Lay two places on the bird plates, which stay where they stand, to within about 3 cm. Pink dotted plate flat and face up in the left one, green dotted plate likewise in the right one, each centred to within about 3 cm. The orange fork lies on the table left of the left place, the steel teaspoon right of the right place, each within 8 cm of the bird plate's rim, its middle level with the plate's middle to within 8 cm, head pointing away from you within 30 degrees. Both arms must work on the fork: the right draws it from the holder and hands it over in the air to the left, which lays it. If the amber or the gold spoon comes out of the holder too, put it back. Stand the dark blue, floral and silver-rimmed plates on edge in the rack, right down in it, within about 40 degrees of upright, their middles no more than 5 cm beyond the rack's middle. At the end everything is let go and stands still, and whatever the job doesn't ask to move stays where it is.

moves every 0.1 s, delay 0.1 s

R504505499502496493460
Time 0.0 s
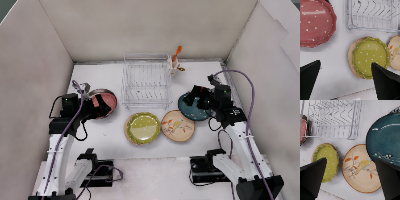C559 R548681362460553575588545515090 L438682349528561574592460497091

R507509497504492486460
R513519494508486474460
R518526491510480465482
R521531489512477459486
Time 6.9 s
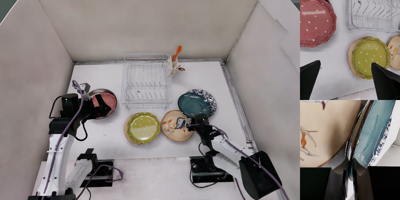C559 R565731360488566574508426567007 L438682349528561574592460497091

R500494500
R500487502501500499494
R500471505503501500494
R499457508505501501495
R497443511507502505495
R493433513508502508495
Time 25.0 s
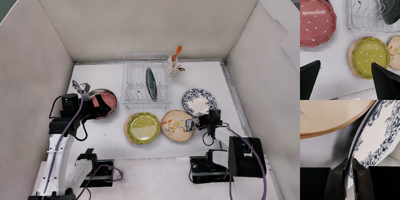C559 R578736365484574565481433572007 L438682349528561574592460498091

R501458513510499500494
R500450513510499502495
R499450510508500505500
R498435511504505513500
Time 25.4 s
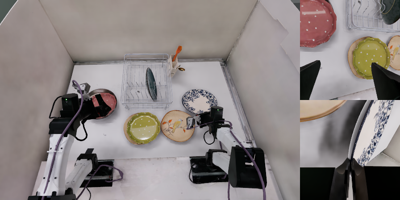C559 R578728366484573567481431570003 L438682349528561574592460498091

R496419512501509521500
R495398516499513529498
R495387516498516534498
R489390514496518536498
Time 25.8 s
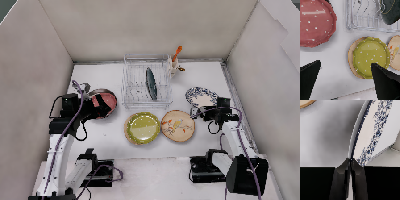C559 R579710365480576562502438578003 L438682349528561574592460498091

R482401510493517537498
R469415508490517537498
R461421508489517537498
R448425511491517536498
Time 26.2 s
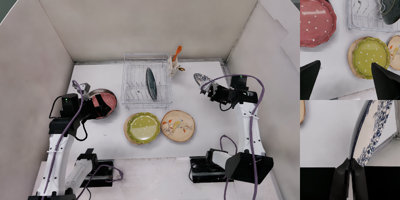C559 R578682369471576559538453580003 L438682349528561574592460498091

R438426514493517536498
R428429517494516537498
R423431519494517538498
R421433523495517540498
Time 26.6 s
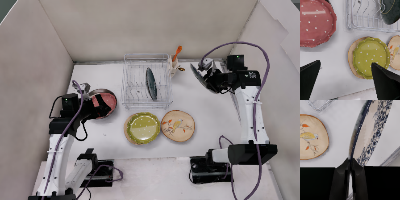C559 R562665372460575553563480575003 L438682349528561574592460498091

R419434525496517541498
R418438526496518542498
R417438527496518544498
R420448529496517541498
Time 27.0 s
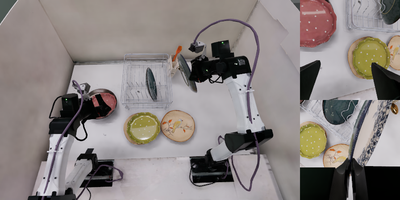C559 R539654376448569550577513562003 L438682349528561574592460498091

R424454532497516539498
R441468536499513530498
R455479538502510522498
R474488539505507513498
